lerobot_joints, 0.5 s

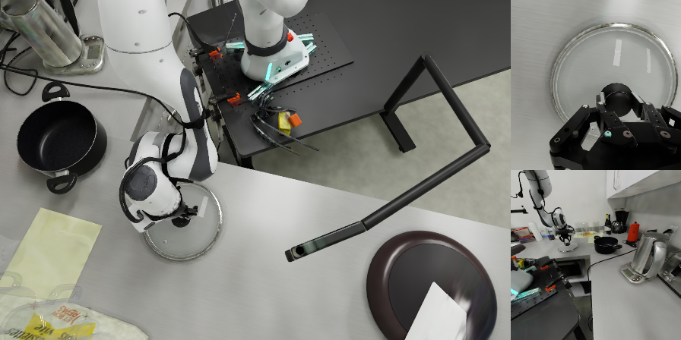R joints 20 36 19 -120 -27 151 -2, 380 -422 53, 0 0 -100, 47 88 0, 44. Camera 639 -290 1005, -30 13 -95, 38 92 0
{"j1.pos": 20.0, "j2.pos": 36.3, "j3.pos": 19.5, "j4.pos": -119.8, "j5.pos": -26.8, "j6.pos": 151.4, "j7.pos": -2.0, "grip.pos": 51}

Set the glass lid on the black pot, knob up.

{"j1.pos": 9.1, "j2.pos": 18.8, "j3.pos": 27.6, "j4.pos": -122.5, "j5.pos": -14.4, "j6.pos": 137.8, "j7.pos": -15.6, "grip.pos": 5}
